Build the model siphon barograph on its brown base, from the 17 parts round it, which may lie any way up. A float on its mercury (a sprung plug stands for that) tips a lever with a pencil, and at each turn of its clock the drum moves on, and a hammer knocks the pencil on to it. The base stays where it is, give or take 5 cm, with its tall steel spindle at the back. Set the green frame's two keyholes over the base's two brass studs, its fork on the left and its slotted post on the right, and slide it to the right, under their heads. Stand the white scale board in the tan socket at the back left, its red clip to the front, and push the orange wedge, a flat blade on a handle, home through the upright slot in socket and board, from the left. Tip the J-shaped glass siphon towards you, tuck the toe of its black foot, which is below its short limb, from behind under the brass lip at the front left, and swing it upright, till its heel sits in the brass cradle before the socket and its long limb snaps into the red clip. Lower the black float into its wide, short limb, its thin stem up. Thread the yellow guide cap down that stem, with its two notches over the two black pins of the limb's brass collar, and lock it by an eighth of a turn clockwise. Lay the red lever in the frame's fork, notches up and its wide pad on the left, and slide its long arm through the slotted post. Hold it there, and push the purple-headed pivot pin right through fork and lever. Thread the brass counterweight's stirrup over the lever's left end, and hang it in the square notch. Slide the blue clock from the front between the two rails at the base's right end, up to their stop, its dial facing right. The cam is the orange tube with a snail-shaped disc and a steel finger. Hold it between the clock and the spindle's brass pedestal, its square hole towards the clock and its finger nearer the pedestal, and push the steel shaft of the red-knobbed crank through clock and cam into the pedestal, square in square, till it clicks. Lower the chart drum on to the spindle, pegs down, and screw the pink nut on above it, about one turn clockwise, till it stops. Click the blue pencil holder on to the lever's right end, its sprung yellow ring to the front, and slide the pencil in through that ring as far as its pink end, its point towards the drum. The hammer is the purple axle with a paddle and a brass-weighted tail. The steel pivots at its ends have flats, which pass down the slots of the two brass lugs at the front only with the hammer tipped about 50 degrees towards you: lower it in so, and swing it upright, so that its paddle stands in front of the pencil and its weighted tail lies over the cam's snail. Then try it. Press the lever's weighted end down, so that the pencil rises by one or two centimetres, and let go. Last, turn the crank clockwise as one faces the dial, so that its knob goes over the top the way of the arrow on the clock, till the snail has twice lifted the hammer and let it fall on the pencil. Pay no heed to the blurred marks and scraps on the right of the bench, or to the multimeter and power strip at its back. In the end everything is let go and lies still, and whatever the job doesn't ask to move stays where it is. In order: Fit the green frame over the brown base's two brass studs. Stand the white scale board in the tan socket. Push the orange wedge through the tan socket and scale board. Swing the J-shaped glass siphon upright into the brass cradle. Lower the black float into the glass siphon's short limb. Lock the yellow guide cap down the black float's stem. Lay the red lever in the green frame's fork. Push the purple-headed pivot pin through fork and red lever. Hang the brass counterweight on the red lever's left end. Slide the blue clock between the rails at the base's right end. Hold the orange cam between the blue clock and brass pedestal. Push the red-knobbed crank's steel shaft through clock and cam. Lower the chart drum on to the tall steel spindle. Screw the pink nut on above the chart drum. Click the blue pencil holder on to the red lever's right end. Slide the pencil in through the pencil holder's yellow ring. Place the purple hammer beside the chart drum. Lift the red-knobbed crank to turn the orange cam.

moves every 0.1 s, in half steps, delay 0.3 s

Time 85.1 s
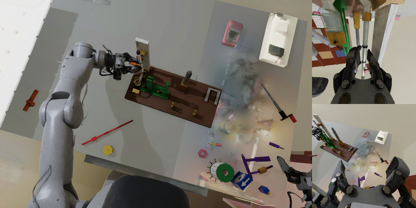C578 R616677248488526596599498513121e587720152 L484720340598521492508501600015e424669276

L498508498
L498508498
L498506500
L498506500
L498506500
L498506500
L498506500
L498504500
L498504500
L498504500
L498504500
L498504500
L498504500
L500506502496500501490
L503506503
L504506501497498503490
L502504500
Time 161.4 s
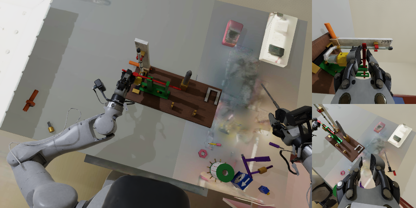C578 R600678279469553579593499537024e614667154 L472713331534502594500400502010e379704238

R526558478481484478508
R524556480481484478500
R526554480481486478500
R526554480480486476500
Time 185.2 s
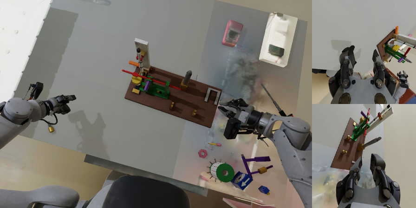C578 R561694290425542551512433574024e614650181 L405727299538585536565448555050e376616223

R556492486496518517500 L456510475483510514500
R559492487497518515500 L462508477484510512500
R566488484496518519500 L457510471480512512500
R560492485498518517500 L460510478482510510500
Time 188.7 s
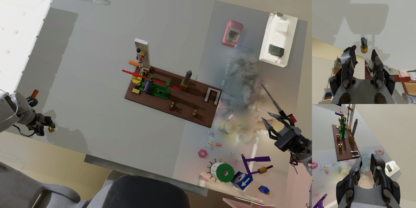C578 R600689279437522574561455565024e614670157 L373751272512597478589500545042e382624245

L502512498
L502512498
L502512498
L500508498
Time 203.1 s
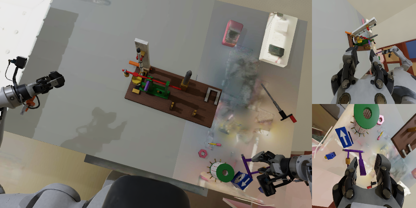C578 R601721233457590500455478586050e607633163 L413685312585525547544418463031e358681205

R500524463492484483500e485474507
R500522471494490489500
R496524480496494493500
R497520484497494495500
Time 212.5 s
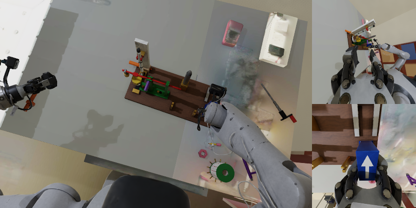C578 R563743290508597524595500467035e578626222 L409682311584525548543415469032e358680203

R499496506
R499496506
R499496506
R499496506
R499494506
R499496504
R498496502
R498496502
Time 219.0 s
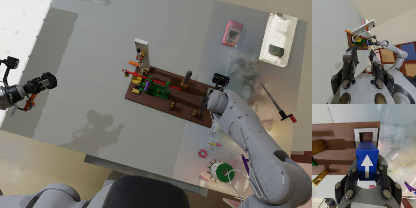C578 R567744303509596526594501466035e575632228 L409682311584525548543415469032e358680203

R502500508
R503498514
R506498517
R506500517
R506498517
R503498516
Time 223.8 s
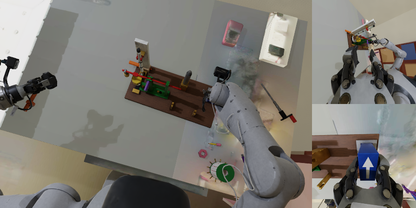C578 R569742310509596525594500467043e573634230 L408682311583525549543415471034e358680202

R535440480512500516500 L482518500493478497500
R539444481516496515500 L482518502493476497500
R547446480518490517500 L482520502491474496500
R543456482515492513500e559496434 L485516499493480497500e504496472
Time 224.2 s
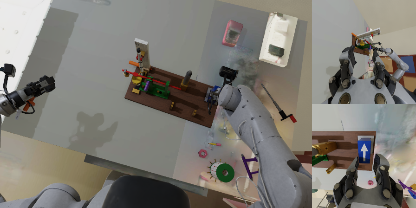C578 R571730307501595530595509469044e579627221 L403688312573527563545412486049e359684195

R540458477519490512500e560502428 L482518500491476498500e506494470
R535452472526482515500 L478524501487470497500
R530466479516490509500 L487514499493482497500
R528470478517490504500 L490512500493480497500
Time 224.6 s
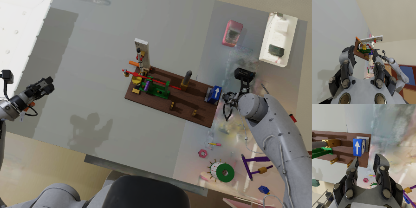C578 R578720303490591541596521479044e589624209 L399692313562530573544410499050e361686189

R526462470526480505500 L480518504489470496500
R535458462529480504500 L482522500489468494500
R530458461531482501500 L482524500489468494500
R524458458532482497500 L484524499489468494500
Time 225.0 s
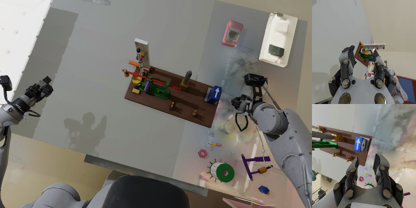C578 R584712299479582553596527495044e598624195 L395696313548534581541410514050e363687184

R523458456534484495500 L484522501489468494500
R521458455534486495500e530552393 L484522501489468494500e504508499
R520458453535488492500e522558395 L484520501489468494500e501506506
R520454453537492492500 L486524501487468495500
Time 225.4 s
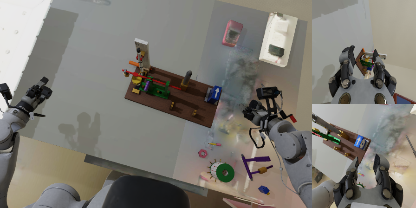C578 R590704291472570566596524516044e605628177 L390701314527541587532411532050e365690181

R522452450535494490500 L488520503489468496500
R525456447532498489500 L486518503489468494500e495506526
R530462448528502488500 L488518503489468494500e488492529
R519480467515502493500 L486522503487468497500
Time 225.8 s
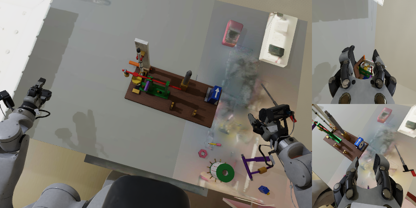C578 R595696281470554579595511528044e607636157 L385706314506549587519414547050e366693183

R507496486 L488524503487470497500
L487520505489468494500e479478545
L487520505489468494500e470454550
L482526500485470499500
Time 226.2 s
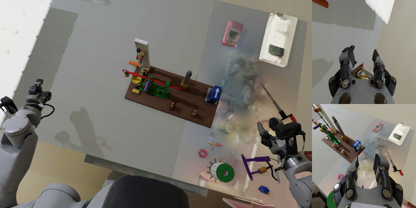C578 R599690274474543586596500529044e602633146 L380711314486557581502418557050e365694189

L480526500485468497500
L480524504487466495500
L483522506487468497500e482440565
L480522504487468497500e482424565
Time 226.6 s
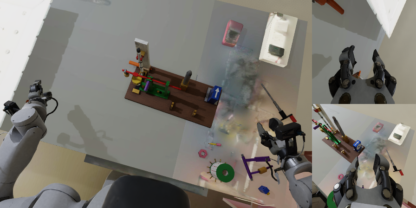C578 R599690274473543586596500529044e602633146 L376715314470564570484424563050e361688199

L478522501485468499500
L476526501485468499500
L476524503485468499500
L474522502485466499500
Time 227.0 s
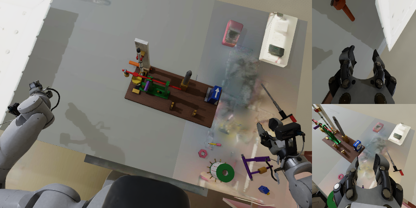C578 R599690274473543586596500529044e602633146 L373720314457572555464431562050e358678213

L472520502487466499500
L470522502487468499500
L469524501485468499500
L469526501485466499500e538456563
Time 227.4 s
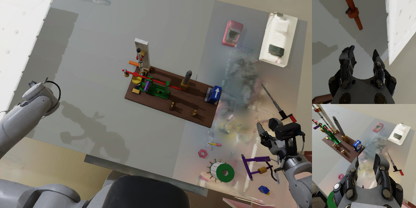C578 R599690274473543586596500529044e602633146 L368726314448578535446438558050e359662226

L470526504485466499500e537476559
L472528504487468497500
L474526504489470498500
L482518502492480500500
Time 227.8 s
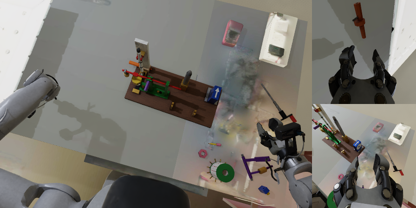C578 R599690274473543586596500529044e602633146 L363731314445582514431446548050e366649239

L486514503496490501500
L488516503498492498500
L490514500498494498500
L492510502498496500500e499518504
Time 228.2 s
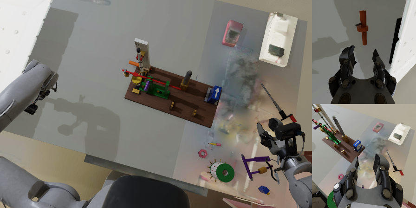C578 R599690274473543586596500529044e602633146 L358736314445583498423450539050e372648248

L494508501498496500500e497520503
L494510499500494498500
L494510499
L494510501498496498500
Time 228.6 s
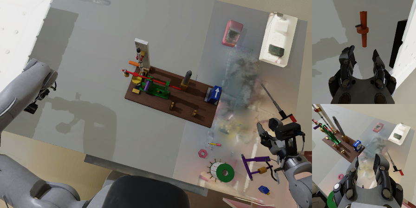C578 R599690274473543586596500529044e602633146 L356739314445583495421451537050e373650250

L496506501
Le498510498
Le495510497
hold
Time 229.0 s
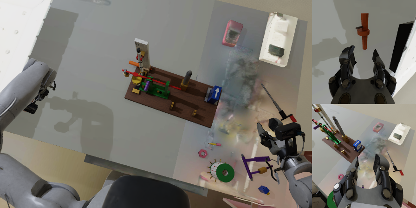C578 R599690274473543586596500529044e602633146 L355741313446584492420452535050e373652250

hold
hold
hold
L485518497500498502483
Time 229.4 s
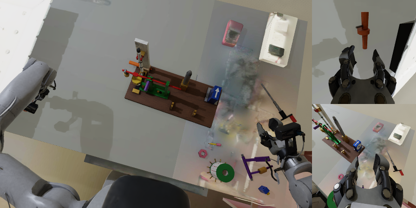C578 R599690274473543586596500529044e602633146 L355741314446584492419452535050e373653250

L474534493500498502483
L472536492498500502489
L482524494
L487520495e493520495
L489520498e493522495
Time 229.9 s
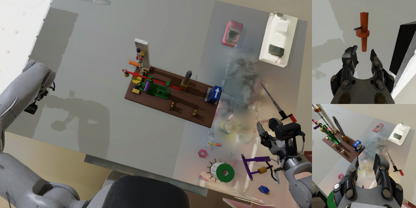C578 R599690274473543586596500529044e602633146 L352745313446584492420451534035e373654250

L489520496
L491516498
L494512499
L496510499
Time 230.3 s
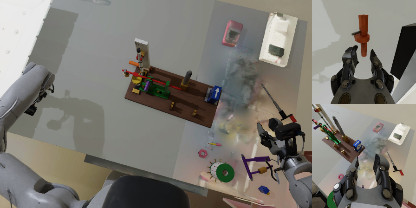C578 R599690274473543586596500529044e602633146 L349749313445583491420451535034e372657250

L496510501
L496510501
L496510499e495516495
L498508500e494516493
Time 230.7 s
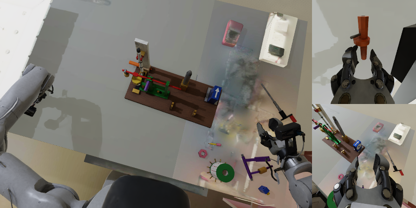C578 R599690274473543586596500529044e602633146 L347751312445583491420451534034e372659250

L500504498500498498467
L500500500500500500467
L500500500502500500480
L502500500500500500482
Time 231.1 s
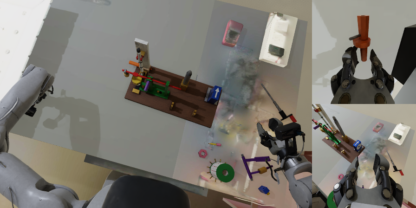C578 R599690274473543586596500529044e602633146 L346753312445583491420451535028e372661250

L502500502500500500482
L502500502500500500482
hold
hold
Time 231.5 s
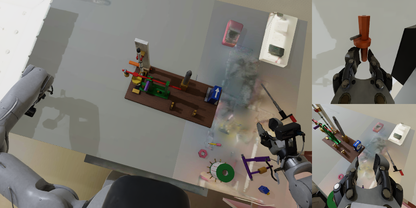C578 R599690274473543586596500529044e602633146 L346753312445583491420451534019e371660249

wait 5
L516478499
L532454495
L561442497505510497490
L582442499507520496490
L584452498507522496490
L573464498507518496490
L567468496506516499490
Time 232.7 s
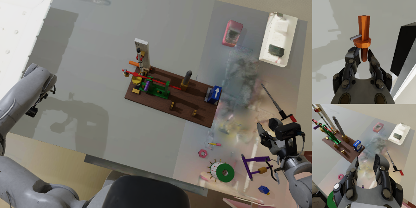C578 R599690274473543586596500529044e602633146 L355744311445583494421451537019e369658246

L543480499504512499490
L547484500505512497490
L558482495506514499490
L570480493506520499490
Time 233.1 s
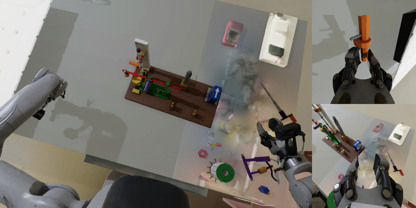C578 R599690274473543586596500529044e602633146 L369737310446584504426450544019e367656243

L544488496504514499490
L544490496504512499490
L560490493504516501490
L574486492506520501490
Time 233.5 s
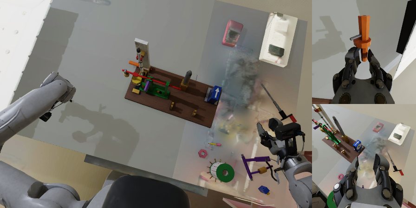C578 R599690274473543586596500529044e602633146 L380734309448584512429449549019e367654243

L544492495504512499490
L544494495504514499490
L560494493506516501490
L574490492506520501490e526472525
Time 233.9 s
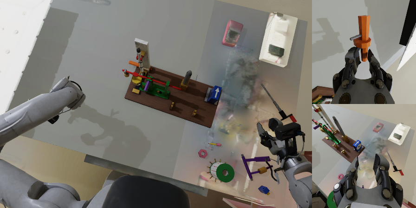C578 R599690274473543586596500529044e602633146 L391732308450584520434448554019e369651245

L546492496504514499490e520470516
L544494495504514501490
L560494493506516501490
L576494492508522500490
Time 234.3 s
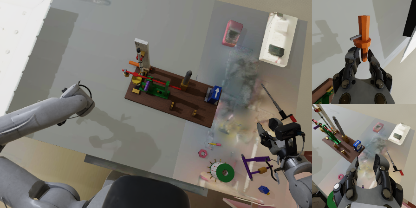C578 R599690274473543586596500529044e602633146 L402730307452583528440446559019e372648248

L546496496504514501490
L546496494504512501490e533470521
L562496493506516501490e547462529
L572492491509522502490
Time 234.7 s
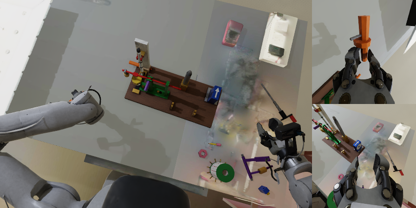C578 R599690274473543586596500529044e602633146 L413729306455582537446443562019e377644253

L543496493504512501490
L546498494504514501490
L562498493507516503490
L578496491509520502490e566474531
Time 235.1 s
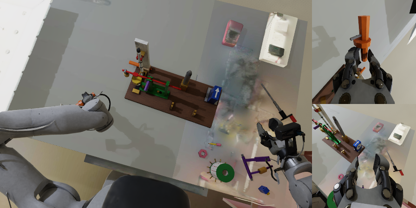C578 R599690274473543586596500529044e602633146 L425728304459580544453440565019e385639258

L548498494504514501490e547476516
L546496494504514501490
L558496492507516503490
L576496490507520503490
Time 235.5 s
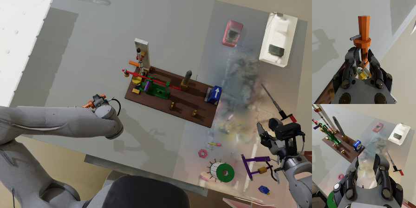C578 R599690274473543586596500529044e602633146 L436728303463577552460436566019e395636263

L547498492504512501490
L548498496504512501490
L562496495507516503490
L576496494509520502490
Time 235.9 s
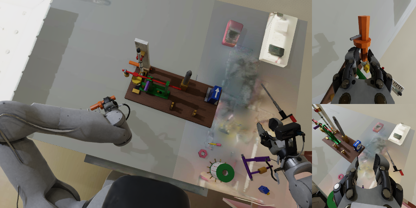C578 R599690274473543586596500529044e602633146 L447727302467574558468433567019e405633266

L546498496504512501490
L546498496504510501490e548490502
L562496495506514501490e562490503
L577494496509520502490
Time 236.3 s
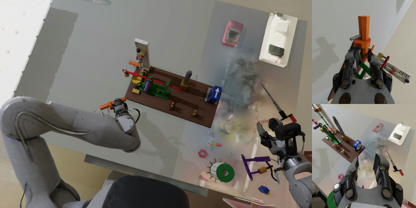C578 R599690274473543586596500529044e602633146 L459726300473571565476430567019e415633269

L549496498506512501490
L549496498504512501490
L563496499506516501490
L577494498508518500490
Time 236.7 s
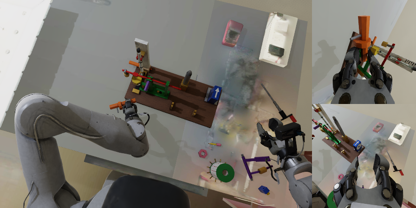C578 R599690274473543586596500529044e602633146 L470726300478568570483427566019e426632269

L546498496504510501490
L549496498504512499490
L564496500506516501490
L578494499506520499490
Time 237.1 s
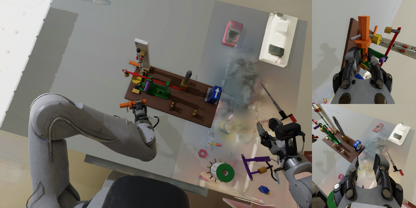C578 R599690274473543586596500529044e602633146 L482725299484565574489424564019e435632269

L549498498504512499490
L547496500504510499490e533498491
L564496502506516499490e540500487
L575494504508518498490
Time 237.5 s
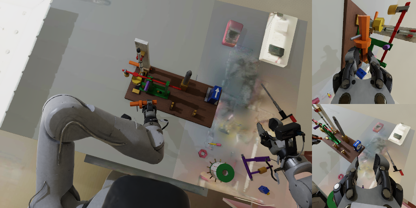C578 R599690274473543586596500529044e602633146 L493724299492562578496422562019e443633268

L546496502504510501490
L550496503504510499490
L565494506506516499490
L577494508506518499490
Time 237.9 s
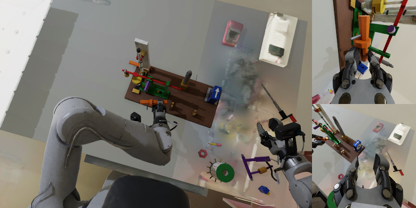C578 R599690274473543586596500529044e602633146 L505723299499559580501420559019e450633266

L548496504504510499490
L548496506503510497490
L564496511503514497490
L575494514505516497490
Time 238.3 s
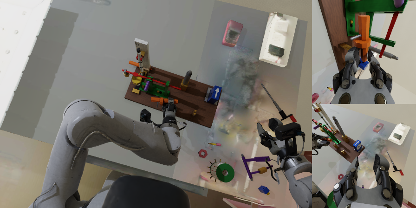C578 R599690274473543586596500529044e602633146 L517722301507557582507418556019e455635265

L547496508503510497490
L547498508504510499490
L564498511506514499490
L573496515505514497490
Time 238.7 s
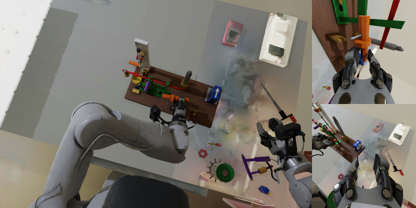C578 R599690274473543586596500529044e602633146 L528722303515554583510416553019e459637264

L545500511504508499490
L543502511504508499490e511532504
L552506511502510500490e511540506
L550508512500506498490
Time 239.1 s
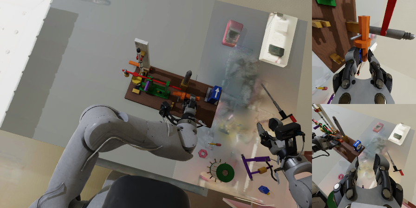C578 R599690274473543586596500529044e602633146 L540721305522551583514414550019e464641262

L543506509502506498490
L528502504
L513512505e501530506
L508520507e498536509
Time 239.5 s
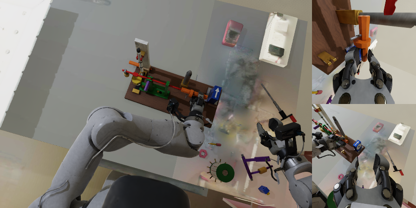C578 R599690274473543586596500529044e602633146 L550722307527550582516413547019e466647262

L503522505
L503516505
L505512503
L504512501e497526505
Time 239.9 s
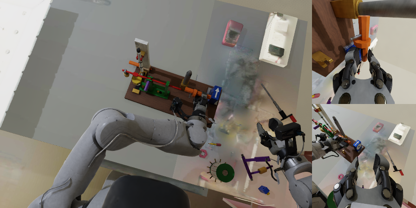C578 R599690274473543586596500529044e602633146 L553724308528549582516413547019e468652263

L503512503e493528508
L501514504
L501510506
L503504503
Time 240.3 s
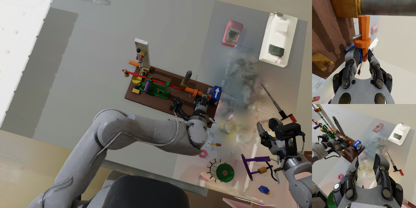C578 R599690274473543586596500529044e602633146 L554727309528549582517413546019e468655263

hold
hold
hold
hold
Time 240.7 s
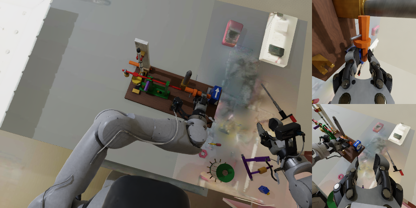C578 R599690274473543586596500529044e602633146 L554728310528550582516413547019e468658263

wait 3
L502510502
L507520503504500499490
L505516503
L506512501e498524502
L509508502e497528503
L505512503
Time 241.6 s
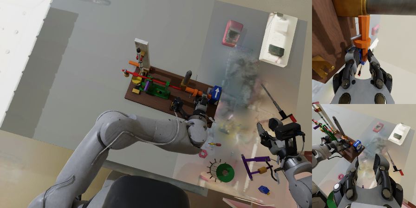C578 R599690274473543586596500529044e602633146 L555731310528548583516412546019e469660263

L502510508
L501504506
L503504505
L506506507e493522504
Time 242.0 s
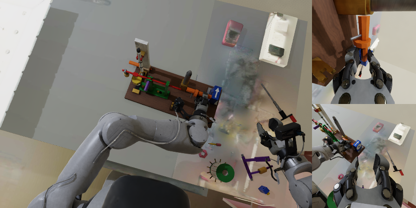C578 R599690274473543586596500529044e602633146 L556733311528548583516412545019e469664263

L503504503e491522504
L498508502
L501506506
L501506504
